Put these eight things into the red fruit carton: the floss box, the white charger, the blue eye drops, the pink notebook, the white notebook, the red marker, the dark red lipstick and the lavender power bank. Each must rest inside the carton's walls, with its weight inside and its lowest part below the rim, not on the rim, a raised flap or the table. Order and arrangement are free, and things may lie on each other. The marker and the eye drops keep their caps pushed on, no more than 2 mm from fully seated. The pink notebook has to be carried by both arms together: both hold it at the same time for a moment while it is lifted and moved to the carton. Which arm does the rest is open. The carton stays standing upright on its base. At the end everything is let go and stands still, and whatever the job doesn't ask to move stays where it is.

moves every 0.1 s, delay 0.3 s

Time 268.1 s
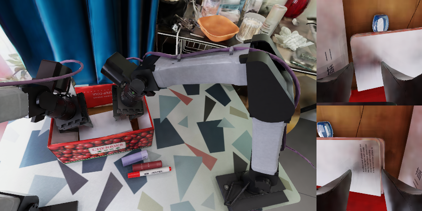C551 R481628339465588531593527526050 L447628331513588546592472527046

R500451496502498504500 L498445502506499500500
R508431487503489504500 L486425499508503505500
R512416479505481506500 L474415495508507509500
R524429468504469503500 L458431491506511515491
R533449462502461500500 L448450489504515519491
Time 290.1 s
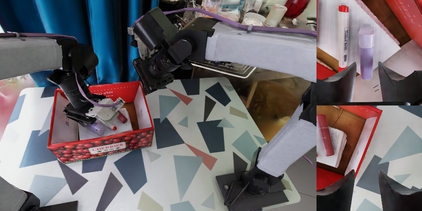C551 R502601349462582544578503562037 L462618327525595483458495410034

L475451482503486494500
L476467474500484493500
L482483474497485493500
L487494477496486494500
L493501485496491496500
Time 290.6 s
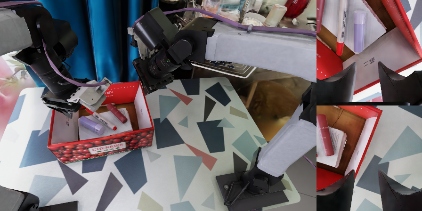C551 R502601349462582544578503562037 L453599322532594489470500405034

L497501489496494498500
L498501493497496499500
L498501493497496499500
L498501493497496499500
L498501494497496500500
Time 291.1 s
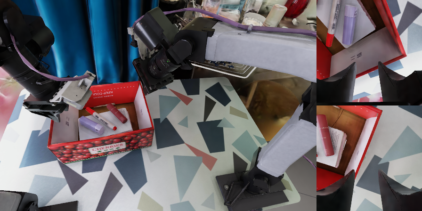C551 R502601349462582544578503562037 L451599320537592490476499403034

L498500495498497500500
L499499497
L499500498
hold
hold
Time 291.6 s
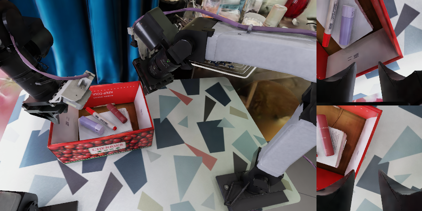C551 R502601349462582544578503562037 L451599318538592489479497402034

hold
hold
hold
hold
hold
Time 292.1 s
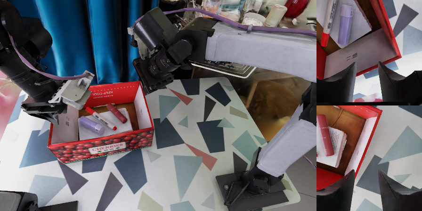C551 R502601349462582544578503562037 L450599318538592489480497402034

hold
hold
hold
hold
hold
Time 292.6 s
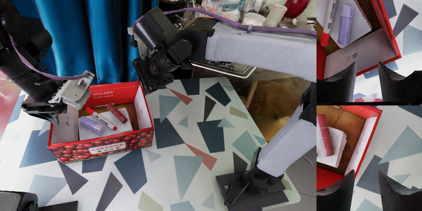C551 R502601349462582544578503562037 L450599318538592489480497402034

hold
hold
hold
hold
hold
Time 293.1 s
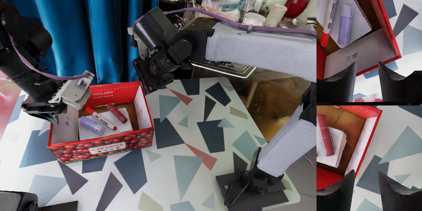C551 R502601349462582544578503562037 L450599318538592489480497402034

done
